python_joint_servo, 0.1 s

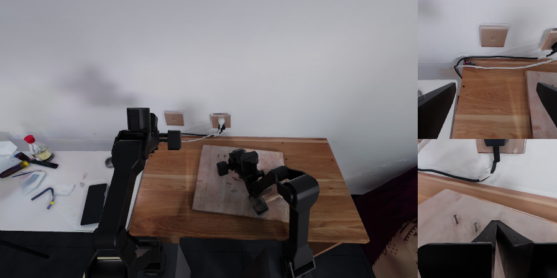R joints 23 116 40 54 1 1, 439 -45 38, 86 36 -37, 38 -92 -1, 0. L joints 1 69 73 -45 1 0, 348 235 276, 75 0 -66, 0 -100 0, 86. Camera -118 47 838, 63 1 -77, 2 -100 0
right.servo_j([0.408, 2.018, 0.697, 0.945, 0.011, 0.011])
right.gripper.move(0.000)
left.servo_j([0.022, 1.211, 1.275, -0.781, 0.014, 0.008])
left.gripper.move(0.086)

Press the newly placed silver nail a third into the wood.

right.servo_j([0.410, 1.999, 0.705, 0.891, 0.014, 0.009])
